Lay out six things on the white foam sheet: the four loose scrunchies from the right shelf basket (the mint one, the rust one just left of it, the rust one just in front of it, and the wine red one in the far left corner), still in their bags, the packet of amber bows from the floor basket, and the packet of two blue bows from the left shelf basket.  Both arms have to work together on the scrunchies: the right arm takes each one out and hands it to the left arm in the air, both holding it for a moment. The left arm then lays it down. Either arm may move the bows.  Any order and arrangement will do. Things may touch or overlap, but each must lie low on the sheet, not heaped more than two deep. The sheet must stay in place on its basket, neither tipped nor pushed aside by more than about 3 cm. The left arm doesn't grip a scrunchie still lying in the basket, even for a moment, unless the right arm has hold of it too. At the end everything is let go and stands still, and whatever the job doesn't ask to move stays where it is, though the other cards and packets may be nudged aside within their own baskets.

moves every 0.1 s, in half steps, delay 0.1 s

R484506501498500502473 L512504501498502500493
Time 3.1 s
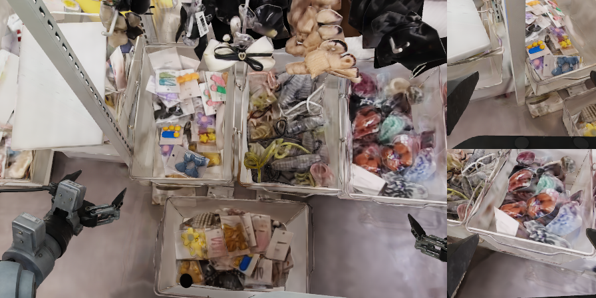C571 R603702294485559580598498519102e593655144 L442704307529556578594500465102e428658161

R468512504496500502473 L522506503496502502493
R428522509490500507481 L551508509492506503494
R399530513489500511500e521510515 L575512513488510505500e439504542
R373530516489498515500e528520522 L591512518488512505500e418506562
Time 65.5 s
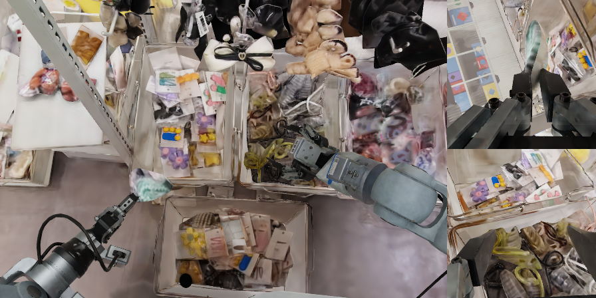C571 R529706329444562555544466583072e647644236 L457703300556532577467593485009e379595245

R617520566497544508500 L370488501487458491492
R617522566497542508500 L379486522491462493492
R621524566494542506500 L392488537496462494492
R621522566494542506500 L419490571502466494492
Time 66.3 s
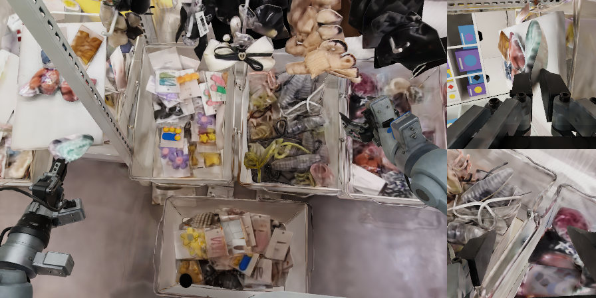C571 R577716358479564574588479543072e648644231 L419701322511532594494595469009e379593242

R567548574480540497500 L474490598512478495492
R534534562484528497500 L482496559506486498492
R523520547490520497500 L490494531504494500492
R510508525494510498500e490498535 L495500510
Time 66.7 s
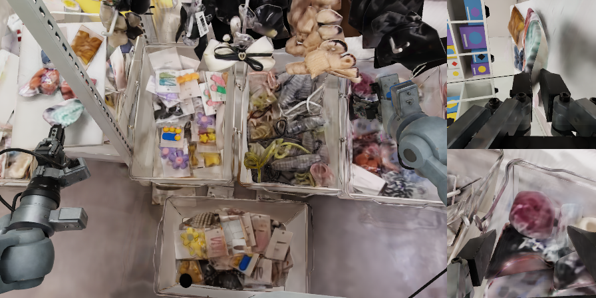C571 R590726371500574568596481521072e641654240 L414700339500526597500597474009e376603238

R501500512e501486518 L496500504
R504494506 L498502500
hold
R500496502
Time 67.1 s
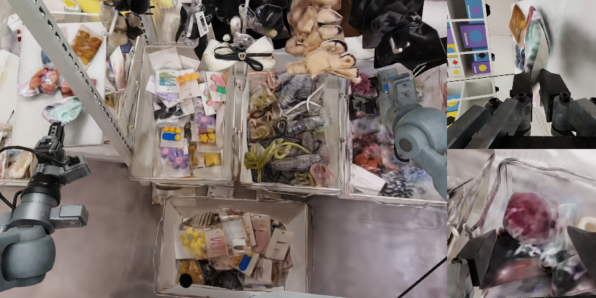C571 R590726372500574567596481521072e640654244 L414700339499525597500597475009e376604238

R498496502
hold
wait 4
R498506506 L500504500
R499510512 L500508500
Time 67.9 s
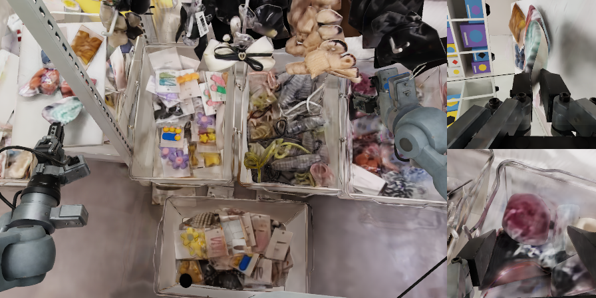C571 R590726372500574567596481520072e640653244 L414700339499525597500597475009e376604238

R501524522e496490524 L500516500
R502532532e492488535 L500522500
R504534532500498498500 L498522498
R504532530 L498520498
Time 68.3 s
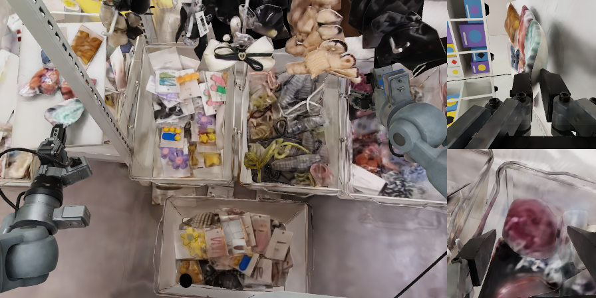C571 R588731378499574567596481521072e638653249 L414704339499525597501597475009e376608238

R507524520 L498512498
R505514512e499486518 L500506498
R504506506500500500460e503482514 L500502500500502500524
R504502502500500500460 L500502498500502498524
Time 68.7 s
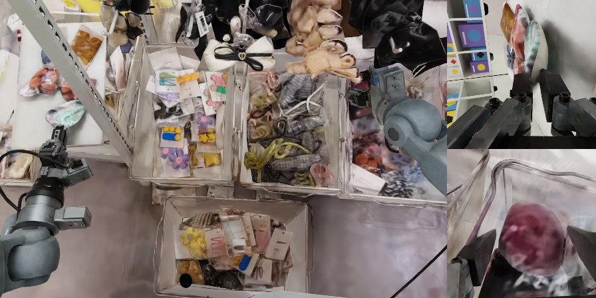C571 R589734381500574568596481521066e637653253 L414705339499525597501597475011e376610237

R506502500500500500460 L500502498500500500519
R506502500500500500460 L500502498500500500505
R506502500500500498460
R506502500500500498460
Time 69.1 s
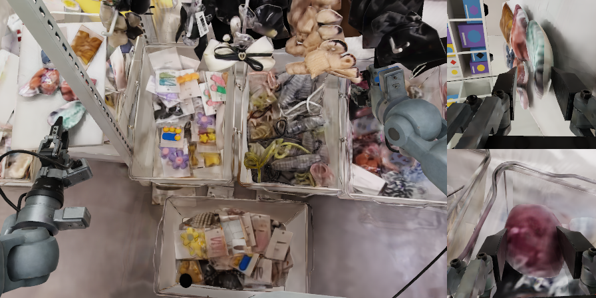C571 R588734381499574568596482521047e637652253 L414706339500525597501597475032e376610237

R506502500
R506498498 L499500492
R504492494 L499500486
R501470488504500502490 L500500470
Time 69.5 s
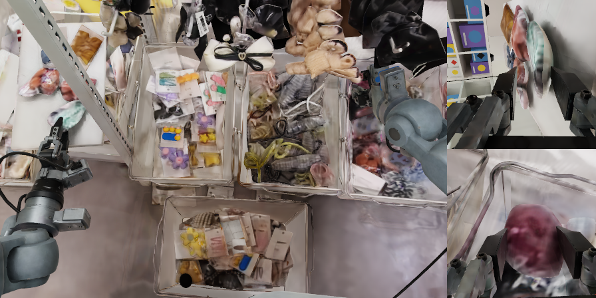C571 R589734381500574568596481521047e638651253 L414706338500525597501597475032e376609238

R497448484510498503490e527468478 L503496458
R493436482518496505490e532464466 L507480449
R491434479522494505490 L507460447
R489458483514496503490 L507458459
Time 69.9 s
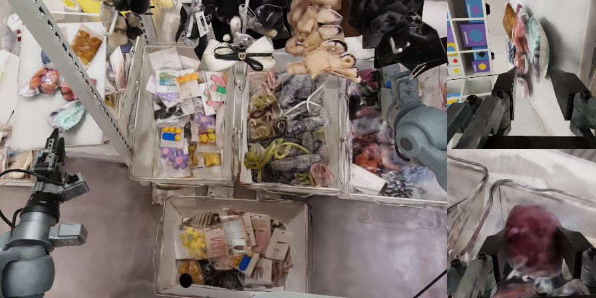C571 R590723378498567574596481520047e642646248 L413702330499524597501597476032e376604239

R489480487506496502490 L506466470
R490488497 L505480486
R496496498 L504494496
R494498498
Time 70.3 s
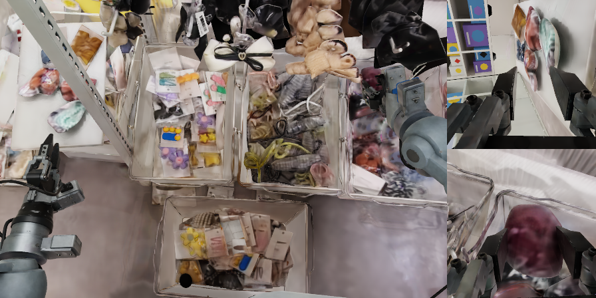C571 R590719376496563577596480521047e645644244 L414696325500525597501597475032e378595241

R494498500
R494498500
R496498500
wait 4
R485498489500494502490 L509502483498506502514
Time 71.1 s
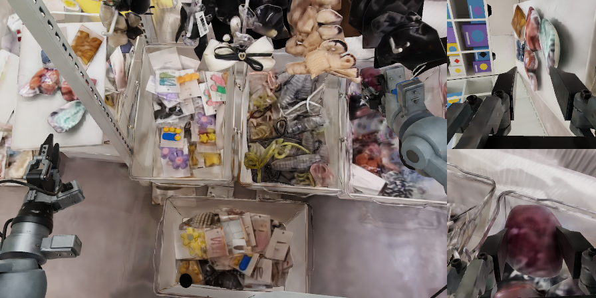C571 R589719376495563578596481521046e645644244 L414696325500525597501597475032e378595241

R471498480500490504490 L516504467494512504514
R445496456498478506490 L530512432490524507510
R418496435498466506490 L542514407487534509500
R405492422499460508490 L554522400487538511500
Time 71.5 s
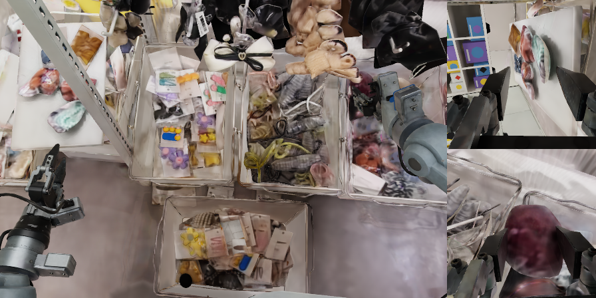C571 R580717370483562576593484533046e646642241 L420697316512529595494596471045e380591243

R394494417499458510490 L570520407491542513500
R396492417499458508490 L590524436497542512500
R394494415499456508490 L608524461503540510500
R396490419499456510490e501508486 L623518482508540505500
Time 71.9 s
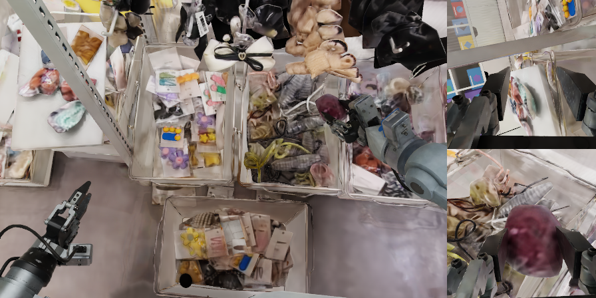C571 R557715352456561566579490561046e649639237 L437701300538536585476593472045e381589247

R399490420499458510490e497516490 L626516490510542505500
R399488420499460510490 L628510496510544499500
R394488419499458510490 L626508498508546493500
R395490421499456510490 L620504500507548489500
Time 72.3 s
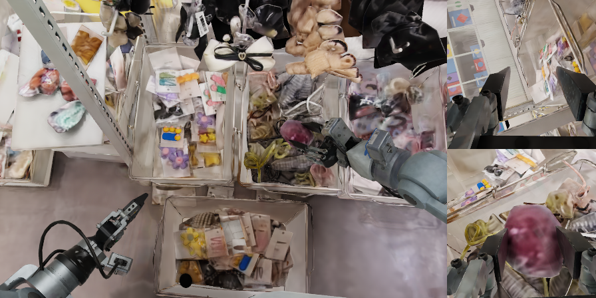C571 R535713334434557548556495583046e648641236 L465704296564532570468594486045e378599244

R395488423499456510490 L613502505507548486500
R397490425499458508490e476538532 L581500511507534489500
R399490424501458508490e470546534 L549498517506520494500
R403490428499462510490 L525498510502510496500
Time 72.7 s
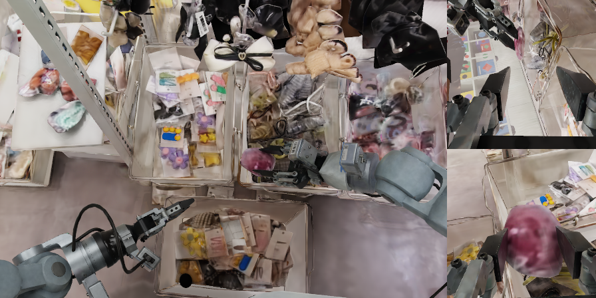C571 R513710316418552523526499597046e644646243 L487705295585524547474596498045e376611238

R411492434499464510490 L505498512
R439496454500474506490 L498502504
R462498474500484502490
R485500491500492500490
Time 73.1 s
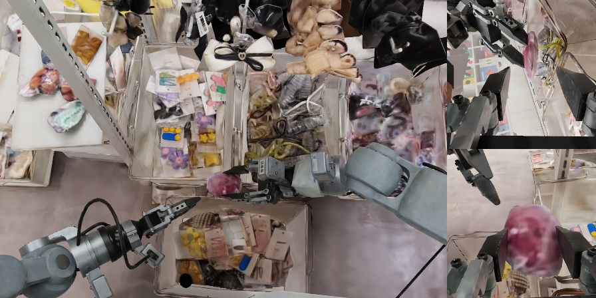C571 R497708302412547503503500600046e638653250 L489705296586523545475597499045e376614237

R496502500
R502504506
R502502504500502500460
R502502502500502500460
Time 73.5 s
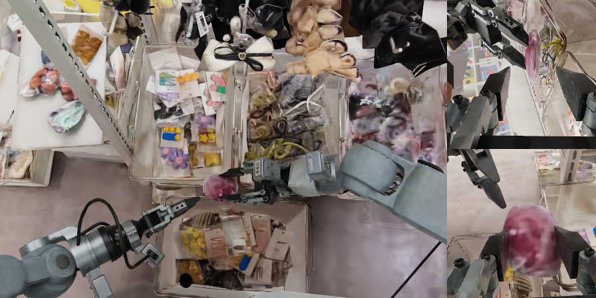C571 R496708302412547501501500600043e637653251 L489705296586523545475597499045e376614236

R502502502500500500460
hold
hold
hold
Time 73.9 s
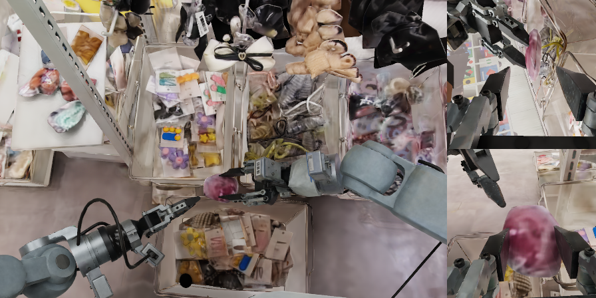C571 R496708302412547501501500600043e637653251 L489705296586523545475597499045e376616236

hold
L512502507504500500500
L525506512506498500500
L539512521506496498500
L550514527508494495500
L538510524504496498500
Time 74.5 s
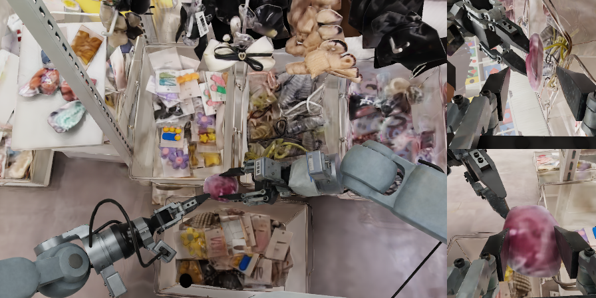C571 R496708302412547501501500600043e637653251 L495707299586520548476597503045e376624233

L521506517
L509502507502500500460
L502500502502500500460
L500502500500500500466
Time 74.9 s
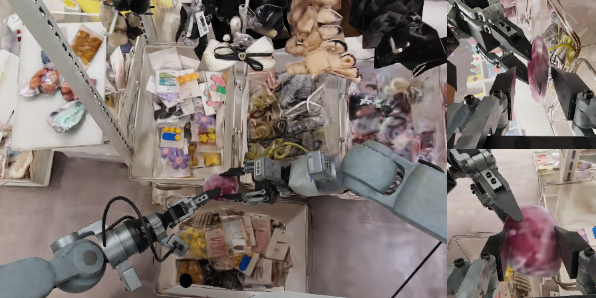C571 R496708302411547501501500600043e637653251 L499708302585519549476597504024e377632230

L502498498498500498486
R502504500 L504496498500500498491
R502504500 L504496498500500498491
R502504500 L504496498500500498491
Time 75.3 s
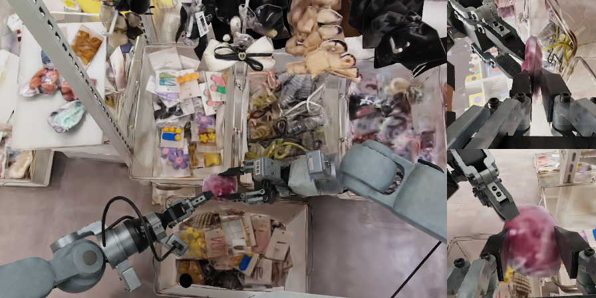C571 R496707302411546501501500600043e637653251 L499709302585519550476597504010e377632230

L504496498
L502496498
L502496498
L502496498
L502496498
L502496498
R502504500 L502496498
R502504502 L502498500
R502504502500502498522 L502498500
R502504502500502498522
R502504500500500498519
R502504494498498500506 L498500504
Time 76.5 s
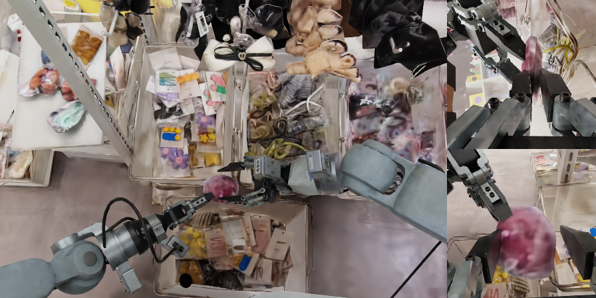C571 R496707303412547502502499600063e637653251 L499708301585518549477597504010e377632230

R499506492 L498500504
R500506494 L498500504
R500506494 L498502502
R508490499 L488512497
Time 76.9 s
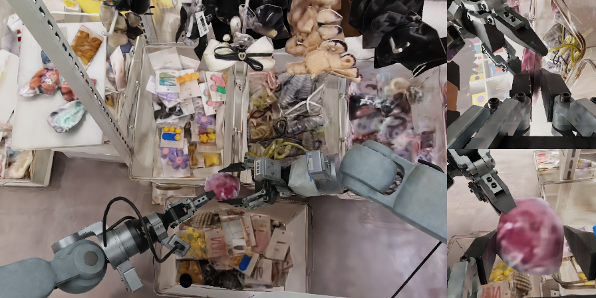C571 R496709302412547501501500600064e638653251 L500707302585517549478597505010e377632230

R518484499 L479510491
R542476499 L451506485496492506491
R560468498 L427504481495484508491
R578470499 L400500476491476513491
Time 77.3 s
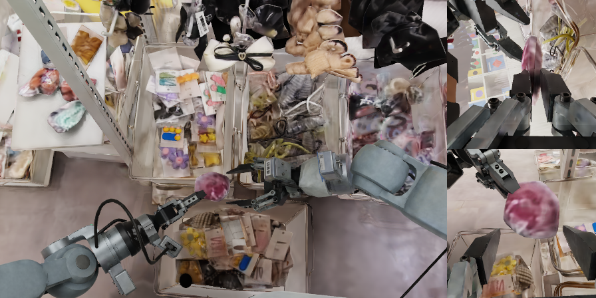C571 R505706301412547500501501600064e642649246 L490706301581519555475597503010e377622234

R582474495 L380500478489466515491
R570482495e527474450 L374498478487464515491
R554484496e517482459 L374498476485462511491
R528488498 L371494486486460507491
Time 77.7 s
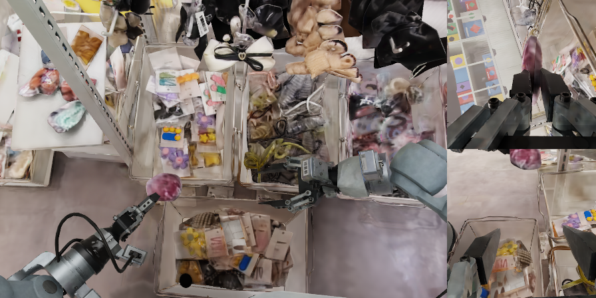C571 R518703300412547501501501600064e647643239 L467704300563528572469595490010e377603243

R512492499 L371492490486460501491
R500494500 L370488501488460497491
R500496500 L370488507488460495491e520448525
R498494500 L380490528491464493491e515460513
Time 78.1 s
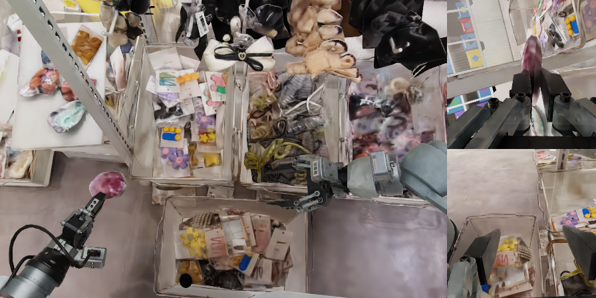C571 R521702299412547501501500600064e648641236 L436700301536535587479593472010e381590249

R498494500 L391494545497468492491
R498494500 L399494577506472494491
R498496500 L410496596510476493491
L415496610512476493491
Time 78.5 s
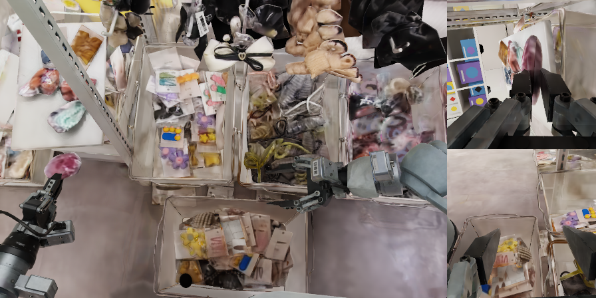C571 R521702300412547501501500600064e648641236 L417699312520533592491595469010e382587248

L415498612512476493491
L421496607512478493491
L424494601512480493491
L445494574510484495491
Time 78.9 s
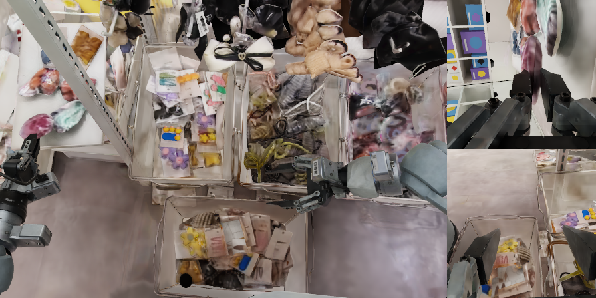C571 R521702299412547501501500600064e648641236 L401699334505525597502597475010e379593243

L461496549506490500491
L479502521
L488500507
L494504498
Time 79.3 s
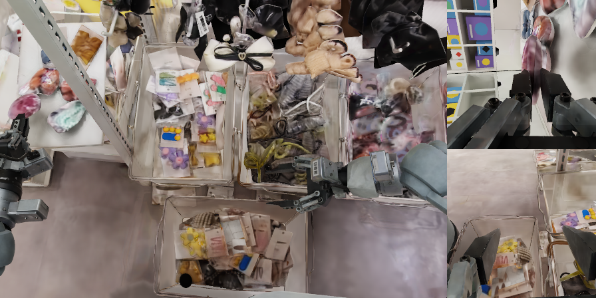C571 R521702299412547501501500600064e648641236 L395698342500521598505598479010e378598241

L496504498
L496504498
L496504498
L496504498
L498502498
L498502500
hold
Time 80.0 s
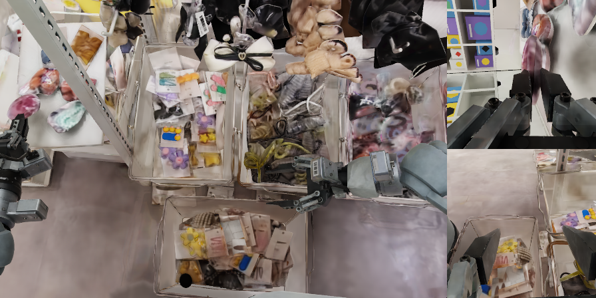C571 R521702299412547501501500600064e648641236 L395699342500521598505598479010e378598241

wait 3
L500504500
L500510500
L500522500
L500528500
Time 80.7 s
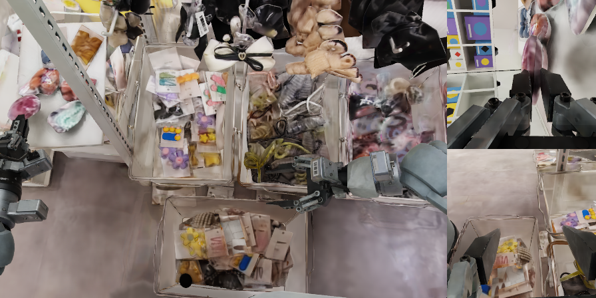C571 R521702299412547501501500600064e648641236 L395701342500521598505598479010e377600241

L498524500
L498516500
L498508500500498500527
L500504500500498498527
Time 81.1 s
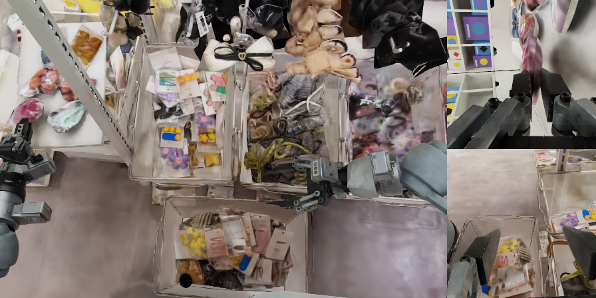C571 R521702299412547501501500600064e648641236 L394704342499522598505598479015e377604240

L502500500500500498521
L502500500500500500506
hold
hold
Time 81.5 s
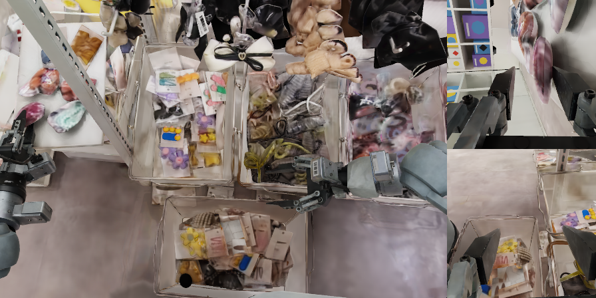C571 R521702299412547501501500600064e648641236 L394705342499522598505598479036e377604240

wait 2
L502500494
L501500490
L500502476
L500500466
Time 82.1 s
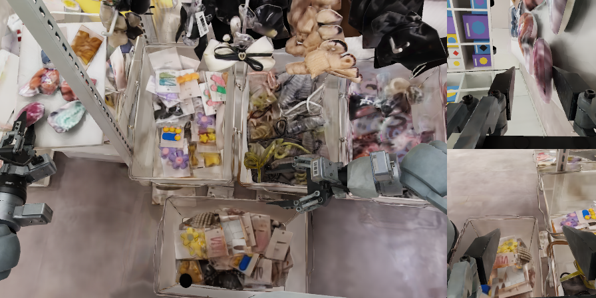C571 R521702299412547501501500600064e648641236 L395704341499521598505598479036e377603240

L501494450
L502484440
L503474430
L505466427
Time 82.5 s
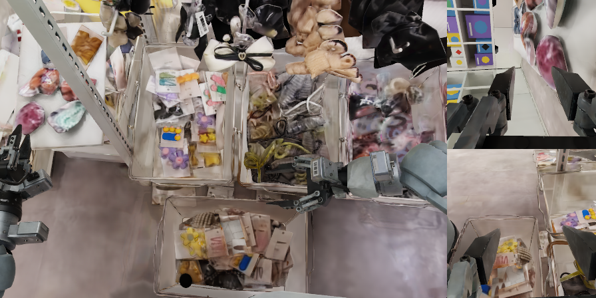C571 R521702299412547501501500600064e648641236 L395701331499520598505598480036e378598242

L504474444
L503484462
L499492480
L499498492
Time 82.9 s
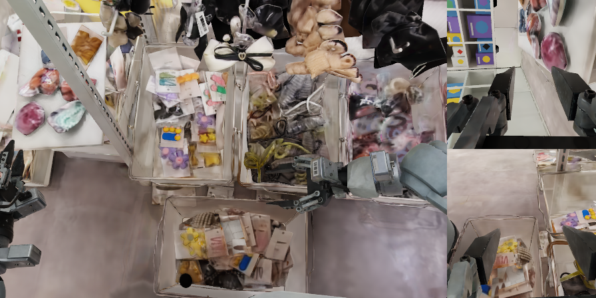C571 R521702299412547501501500600064e648641236 L396696322499521598505598479036e380591245

hold
hold
hold
hold
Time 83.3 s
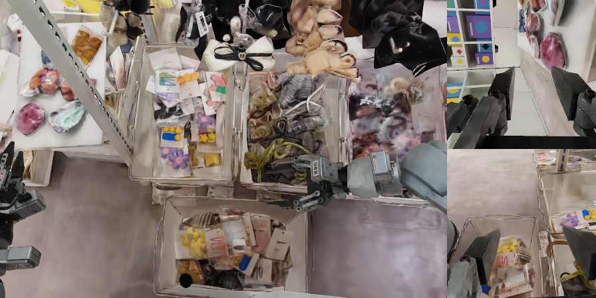C571 R521702299412547501501500600064e648641236 L396696321499522598505598478036e380590245

hold
hold
hold
hold
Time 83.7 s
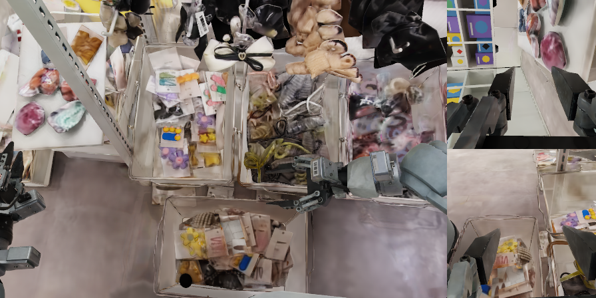C571 R521702299412547501501500600064e648641236 L396696321499522598505598479036e380590245

hold
hold
hold
hold
